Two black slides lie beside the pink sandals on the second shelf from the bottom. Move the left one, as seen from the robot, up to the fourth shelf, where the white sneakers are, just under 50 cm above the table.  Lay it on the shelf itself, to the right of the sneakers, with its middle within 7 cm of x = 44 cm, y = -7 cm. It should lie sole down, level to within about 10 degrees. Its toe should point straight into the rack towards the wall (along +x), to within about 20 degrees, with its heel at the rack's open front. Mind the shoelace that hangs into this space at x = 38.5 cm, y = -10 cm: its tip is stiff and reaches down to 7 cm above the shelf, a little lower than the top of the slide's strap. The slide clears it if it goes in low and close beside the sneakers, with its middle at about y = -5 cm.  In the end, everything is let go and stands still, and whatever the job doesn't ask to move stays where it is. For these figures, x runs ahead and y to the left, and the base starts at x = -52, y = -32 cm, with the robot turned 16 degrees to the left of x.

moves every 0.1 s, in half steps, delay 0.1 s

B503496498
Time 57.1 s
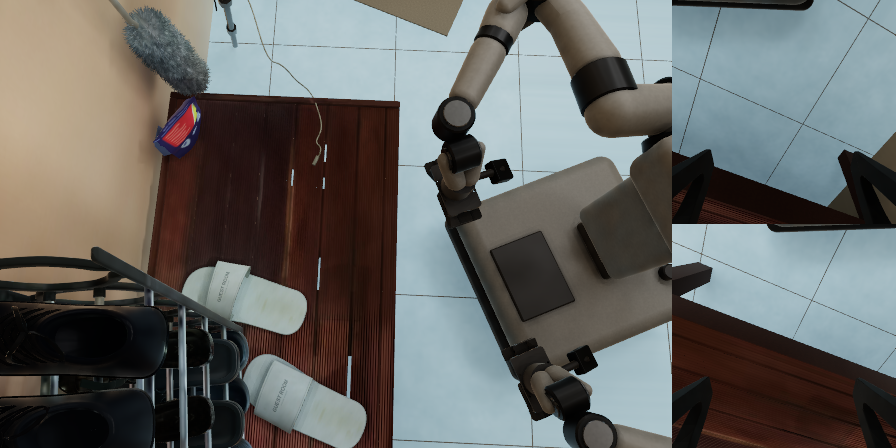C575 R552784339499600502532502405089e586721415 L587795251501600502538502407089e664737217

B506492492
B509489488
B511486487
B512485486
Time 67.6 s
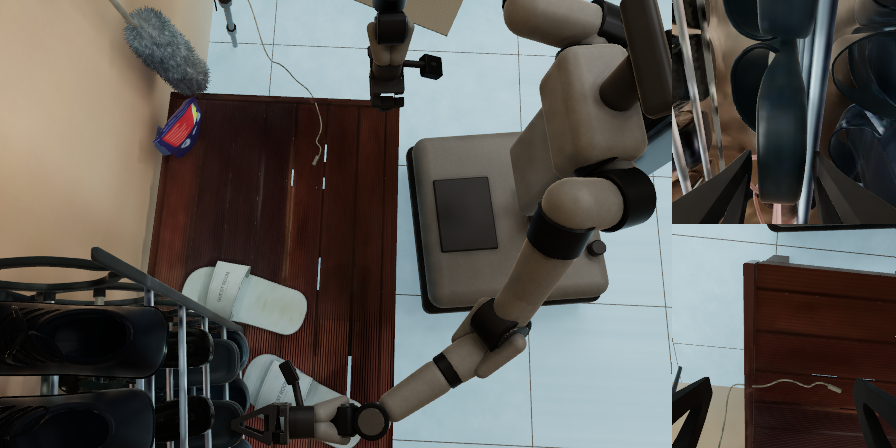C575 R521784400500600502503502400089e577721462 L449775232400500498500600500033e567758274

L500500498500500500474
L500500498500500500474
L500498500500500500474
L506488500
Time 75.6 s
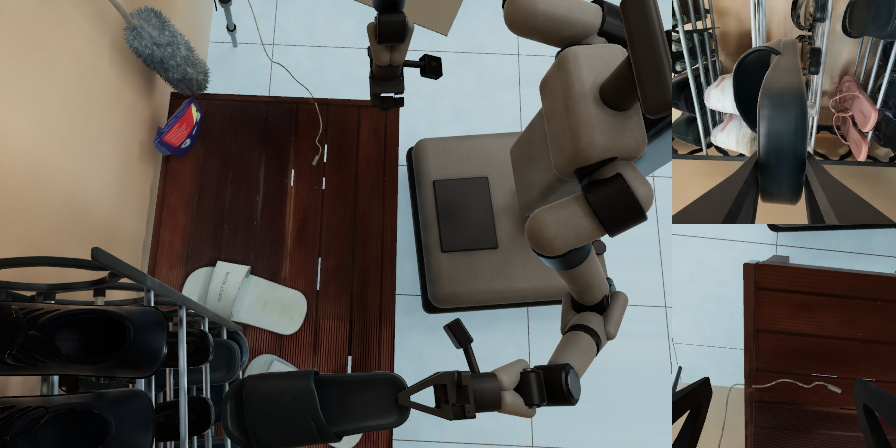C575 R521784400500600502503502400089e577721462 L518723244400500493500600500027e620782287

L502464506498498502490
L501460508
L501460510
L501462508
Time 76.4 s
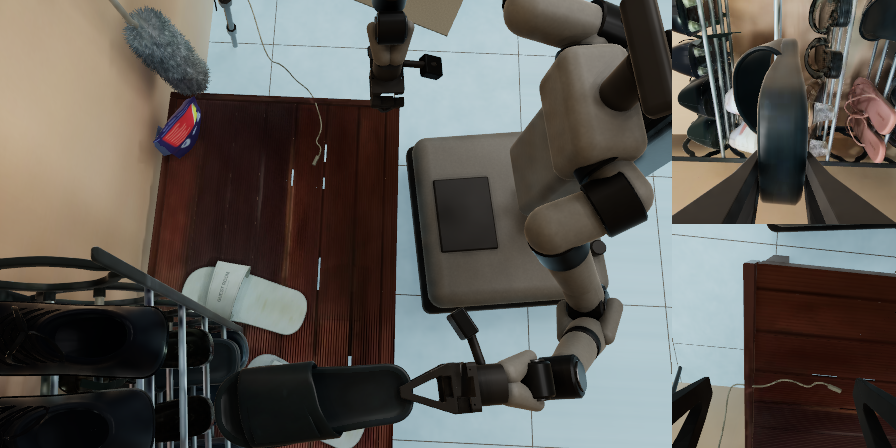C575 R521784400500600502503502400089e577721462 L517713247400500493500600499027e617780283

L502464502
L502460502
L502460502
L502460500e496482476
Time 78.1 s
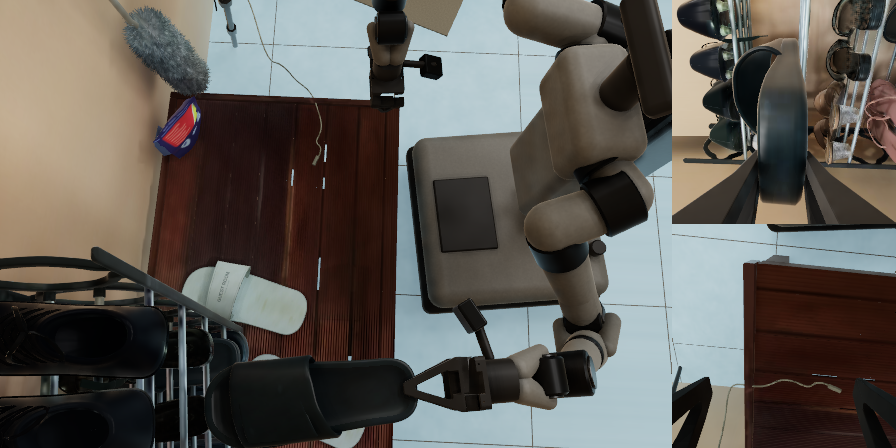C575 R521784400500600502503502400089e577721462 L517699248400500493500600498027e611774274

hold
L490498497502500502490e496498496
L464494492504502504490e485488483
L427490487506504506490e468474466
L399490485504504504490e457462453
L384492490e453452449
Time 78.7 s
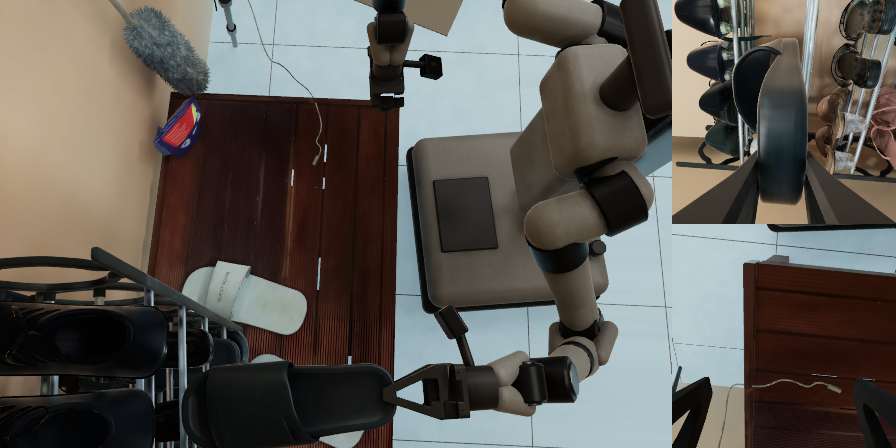C575 R521784400500600502503502400089e577721462 L507698246400498494497600503027e608771271

L382500496e455446451
L392508499494498500490e461448457
L416510498492498497490e468456468
L450504499492498497490e481470481
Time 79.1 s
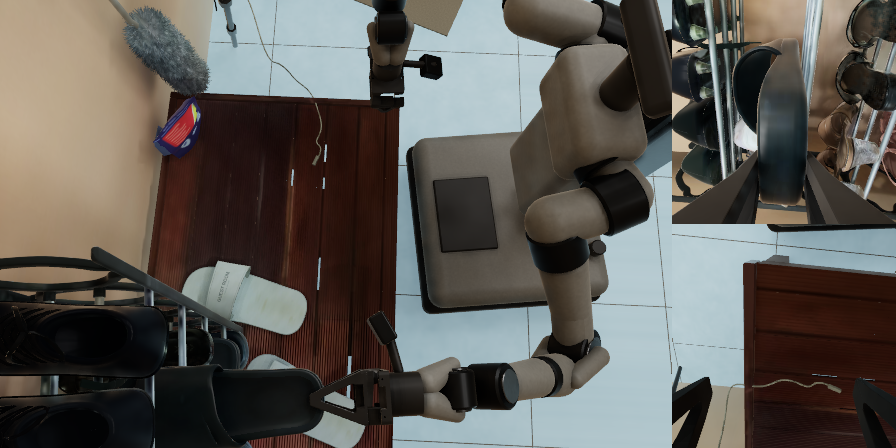C575 R521784400500600502503502400089e577721462 L486700245400498495498600503027e600762262

L482496499e493486491
L496494500
hold
hold
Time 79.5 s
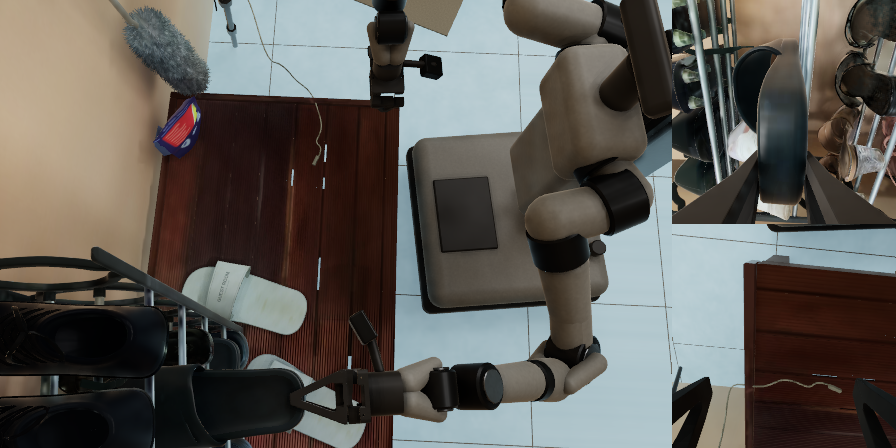C575 R521784400500600502503502400089e577721462 L480701245400500495500600500027e598759260

hold
L486500499
L476502496
L470502496498498502490
L480498497
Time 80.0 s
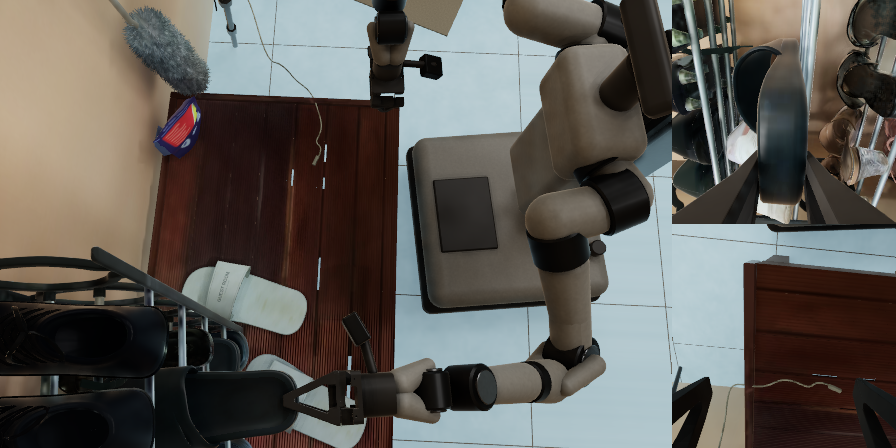C575 R521784400500600502503502400089e577721462 L477701245400499494499600500027e596757259

L480496499
L476498496
L472498494
L472498496
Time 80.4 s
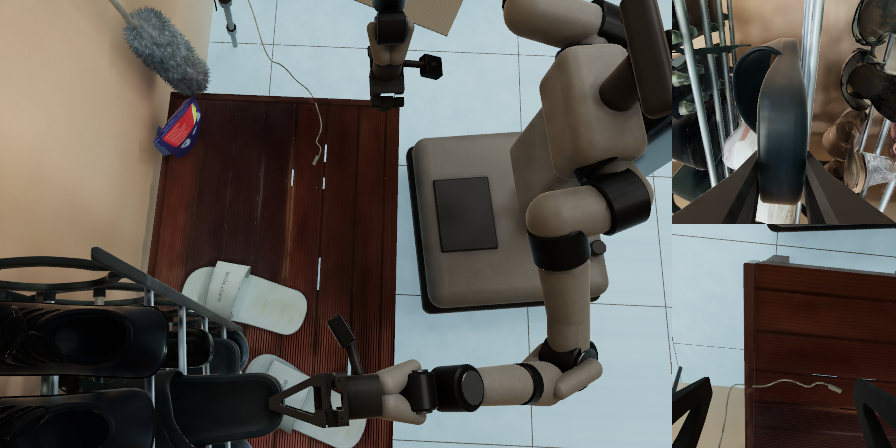C575 R521784400500600502503502400089e577721462 L473701244400498494498600499027e594755258

L472496496
L472494498
L472494498
L472494498
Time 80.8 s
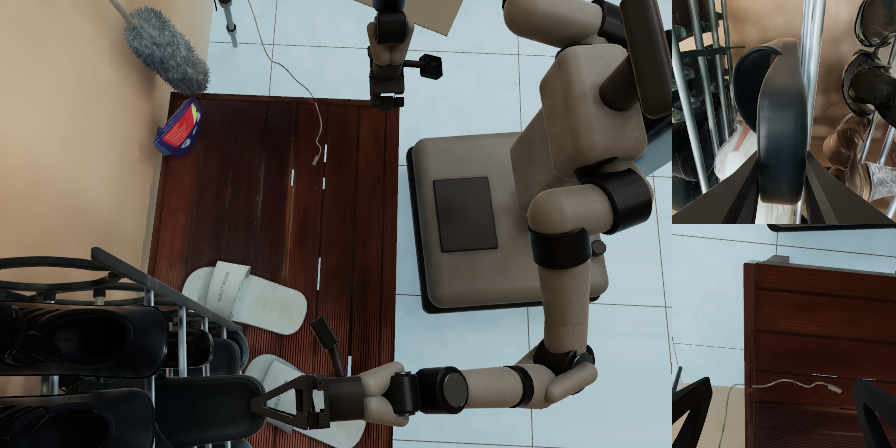C575 R521784400500600502503502400089e577721462 L467702243400498494499600500027e590751257

L482494499
L482494499
L476498496
L472494496
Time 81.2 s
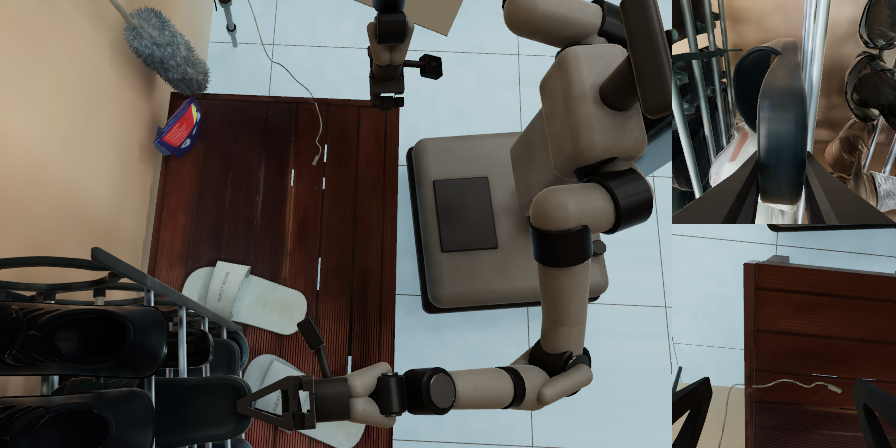C575 R521784400500600502503502400089e577721462 L463702243400498494498600499027e588748256

L474494500
L482492501
L484492501
L482498501
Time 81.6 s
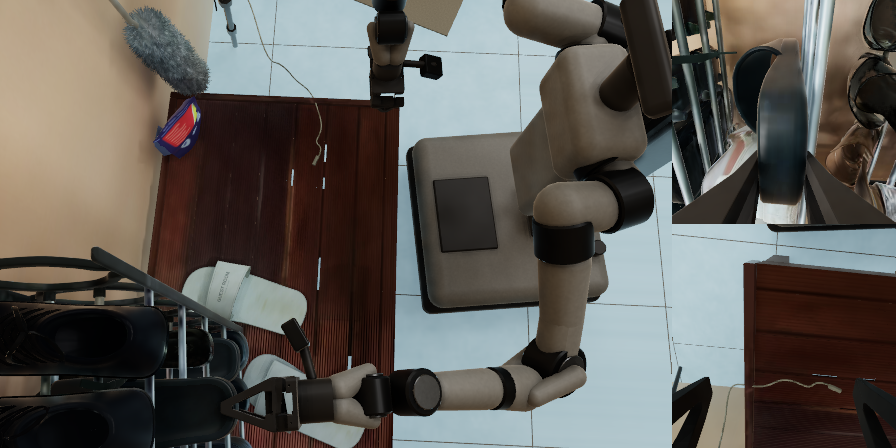C575 R521784400500600502503502400089e577721462 L457702243400499494499600499027e584745256

L482496501
L484496503
L486496503
L488496503
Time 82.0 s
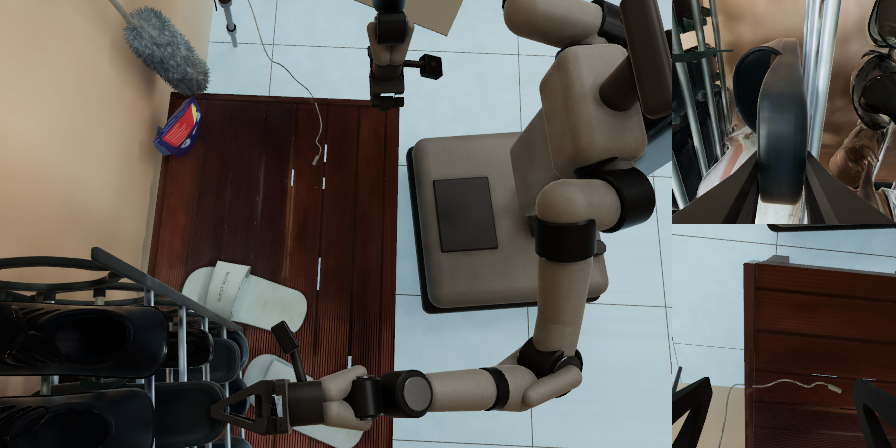C575 R521784400500600502503502400089e577721462 L454702241400499493499600499027e582743256

L488496503
L488498503
L492498503
L494500506
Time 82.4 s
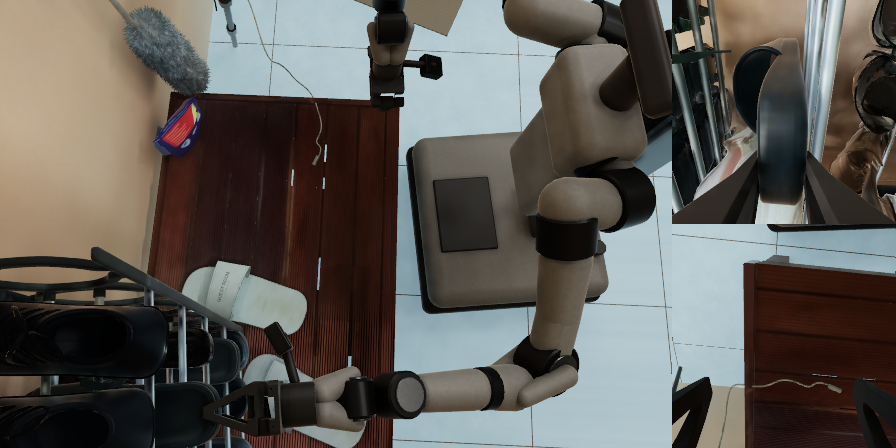C575 R521784400500600502503502400089e577721462 L452702241400499493499600499027e580742257

L492500505
L490502503
L490502503
L492500503
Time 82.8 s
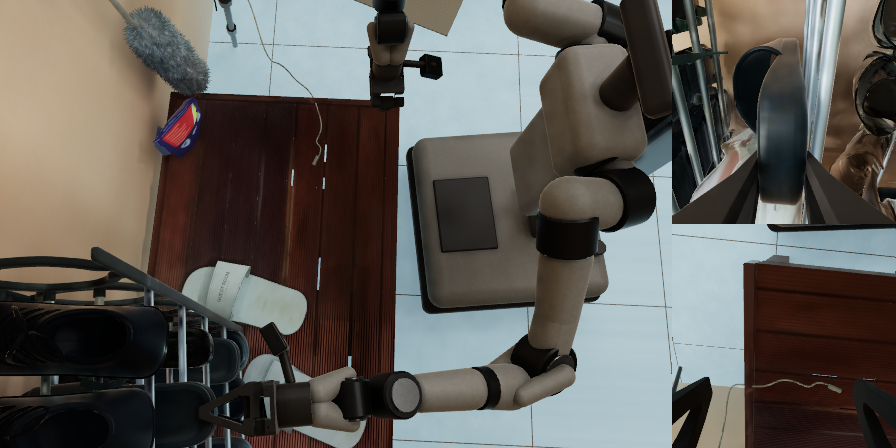C575 R521784400500600502503502400089e577721462 L450702241400498493499600499027e579741257

L492500505
L490500505
L490502505
L490502505
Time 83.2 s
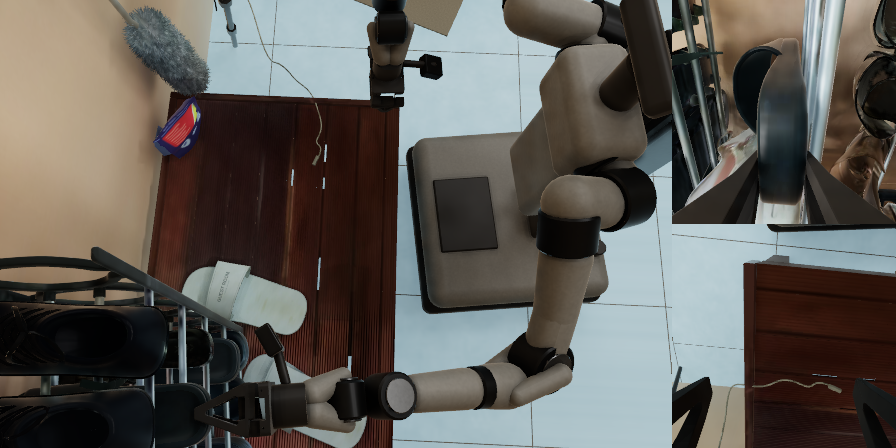C575 R521784400500600502503502400089e577721462 L449703241400498493498600499027e577740257

L492500503
L496498506
L500498506
L500500506
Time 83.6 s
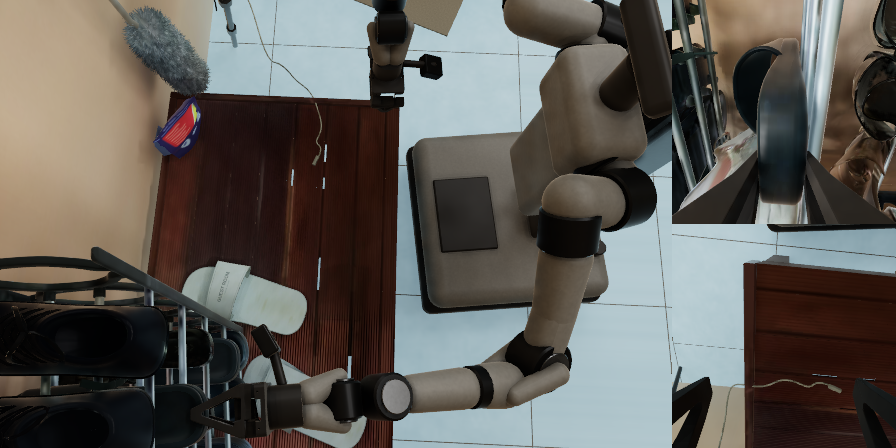C575 R521784400500600502503502400089e577721462 L447703240400499492499600499027e576740258

L498500506
L498500506
L500498504
hold
hold
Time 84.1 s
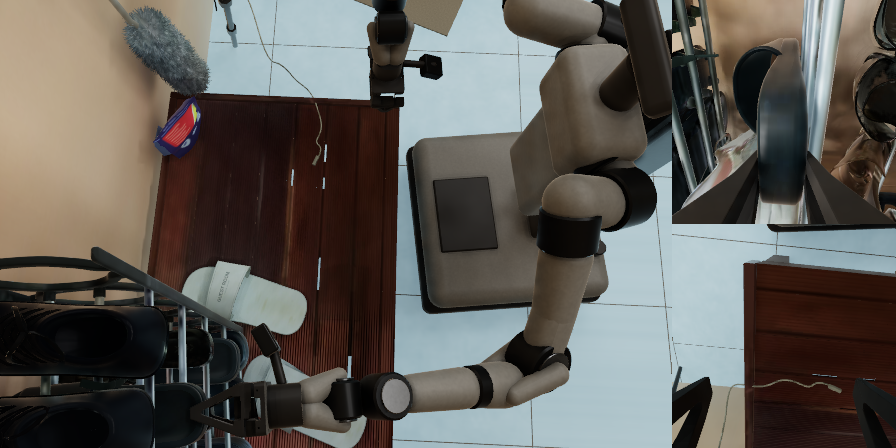C575 R521784400500600502503502400089e577721462 L447703241400498493498600499027e576740258

hold
L500500502498500500537
L500500502498500500537
L500500502500500500533
L500506498500500498512
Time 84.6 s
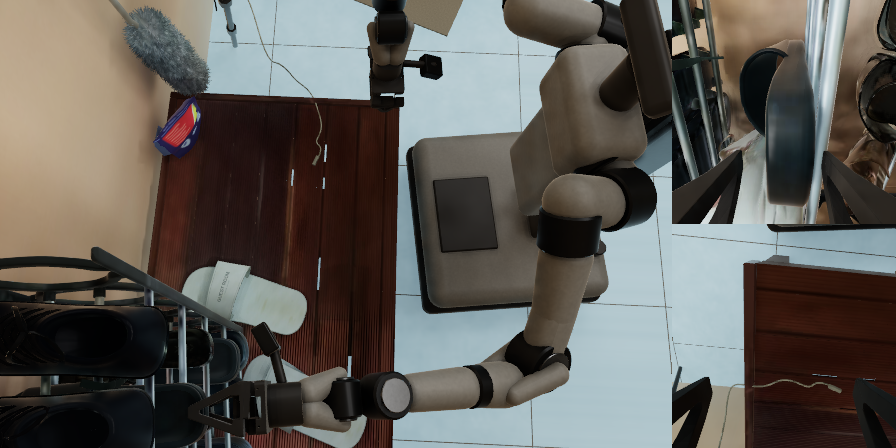C575 R521784400500600502503502400089e577721462 L447702241400497493497600498051e576740258

L500506498
L500506498
L500506498
hold
L512502501
L524502502
L530504500
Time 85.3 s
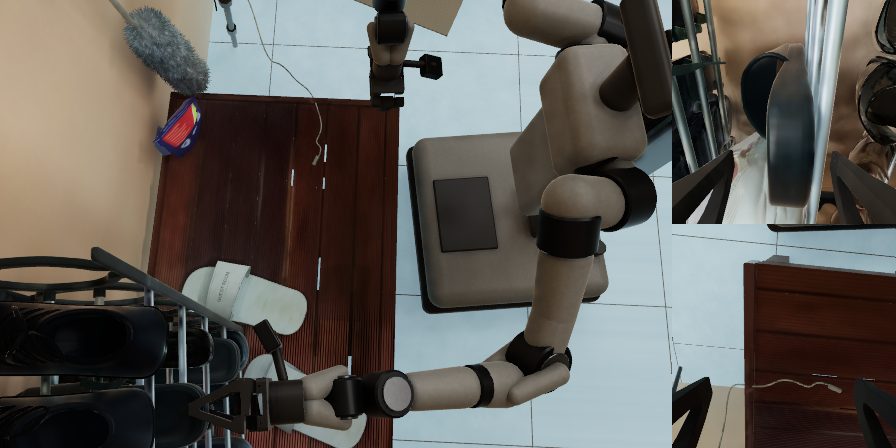C575 R521784400500600502503502400089e577721462 L449702243400497494497600498062e577741258

L528508496
L528510500
L526510498
L522508497
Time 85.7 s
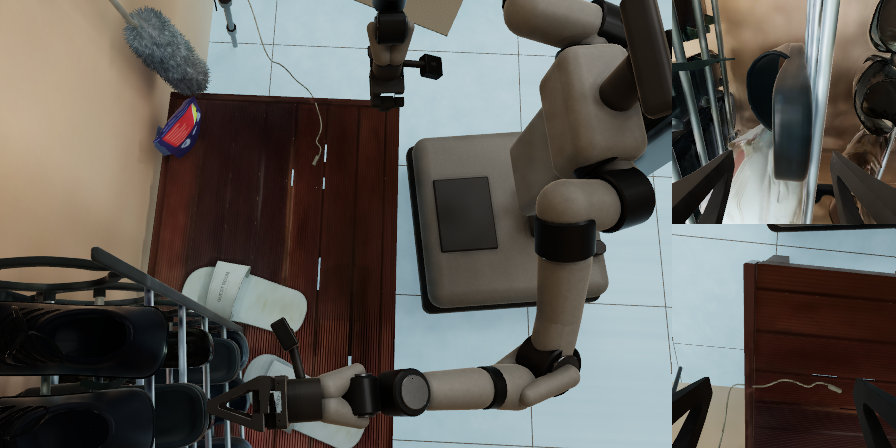C575 R521784400500600502503502400089e577721462 L454702243400497494497600498062e581743257

L520508497
L520506499
L518504497
L510506499
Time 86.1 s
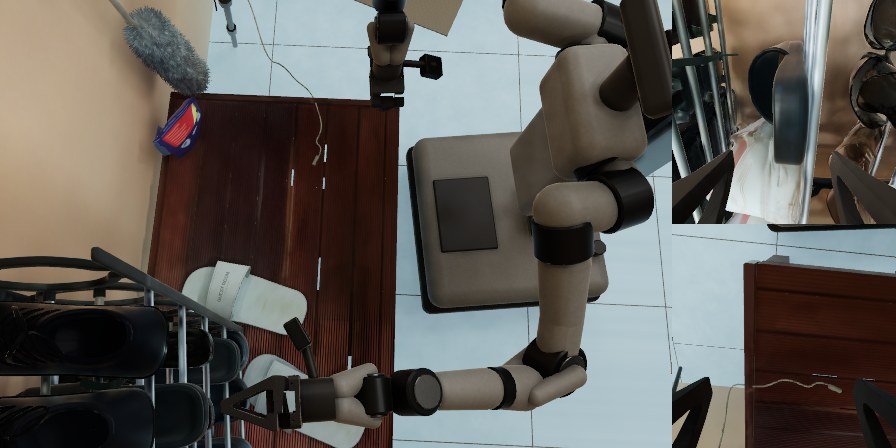C575 R521784400500600502503502400089e577721462 L458702243400497494497600498062e585746256

L514498499
L522490499
L526484498
L526490500
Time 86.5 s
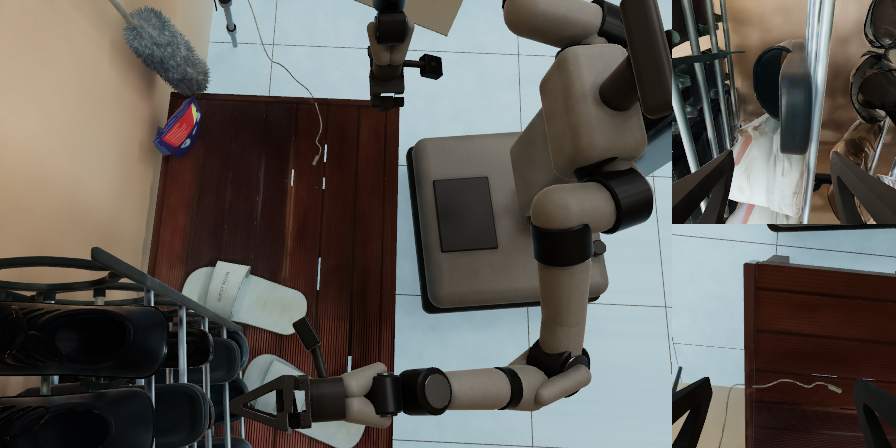C575 R521784400500600502503502400089e577721462 L462701243400497494497600498062e587747256

L520494499
L510500499
L502504498
L502504498
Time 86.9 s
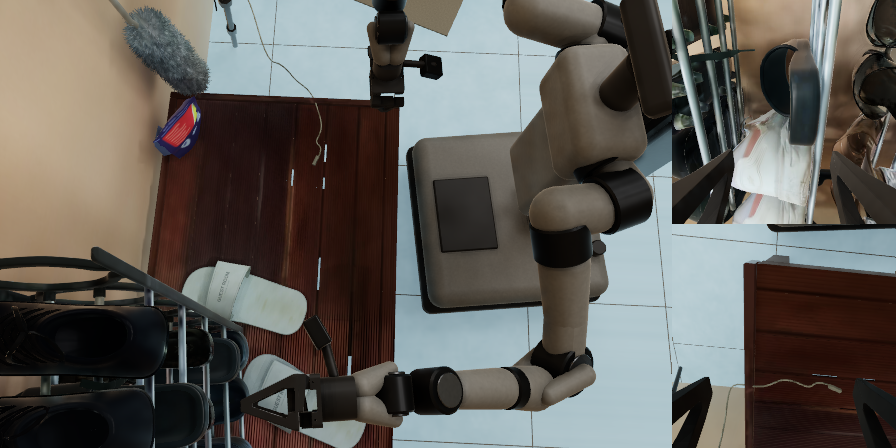C575 R521784400500600502503502400089e577721462 L465699243400497494497600498062e589748256

hold
hold
hold
hold
hold
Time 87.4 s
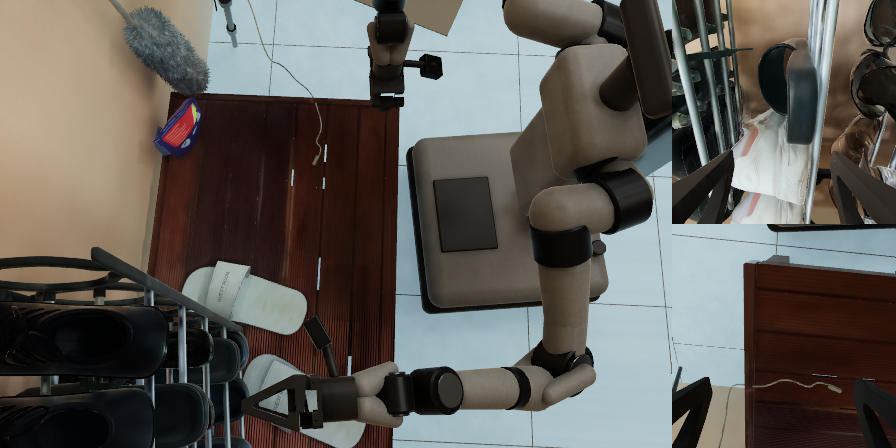C575 R521784400500600502503502400089e577721462 L465700243400498494498600498062e589749256

hold
hold
hold
hold
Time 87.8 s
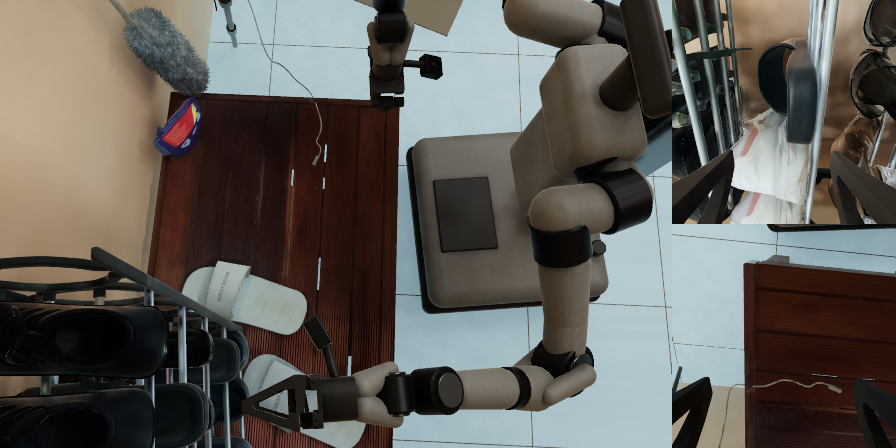C575 R521784400500600502503502400089e577721462 L465700243400498494498600498062e589749256

hold
hold
hold
hold
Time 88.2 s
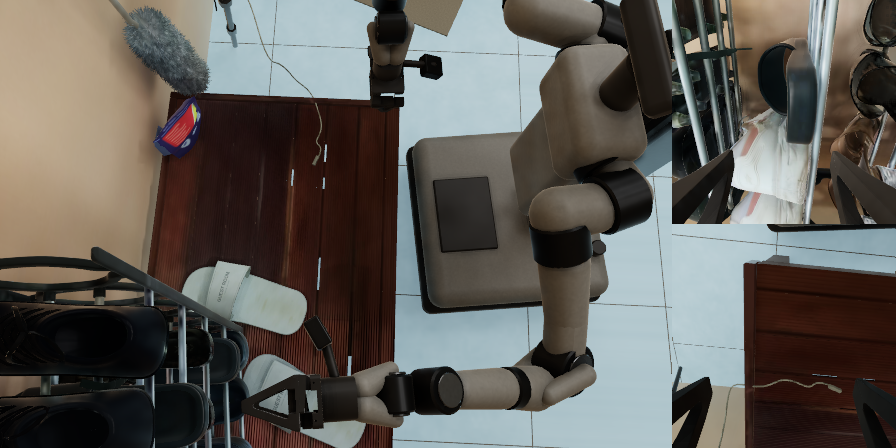C575 R521784400500600502503502400089e577721462 L465700243400498494498600498062e589749256

hold
hold
hold
hold
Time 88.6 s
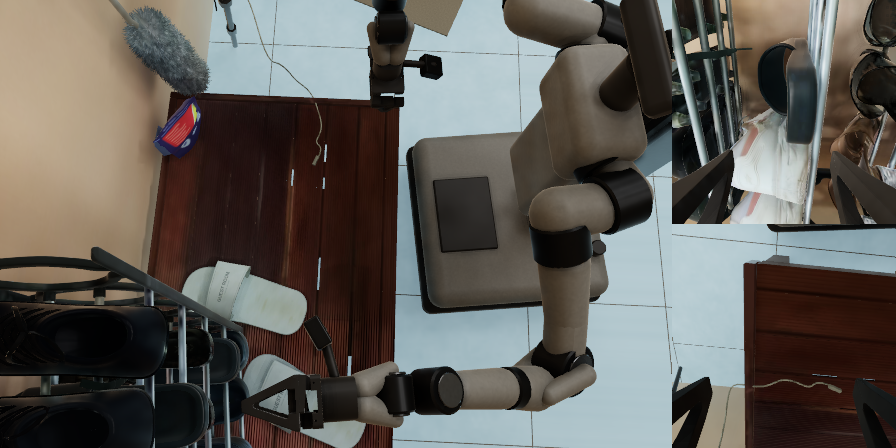C575 R521784400500600502503502400089e577721462 L465700243400498494498600498062e589749256

done
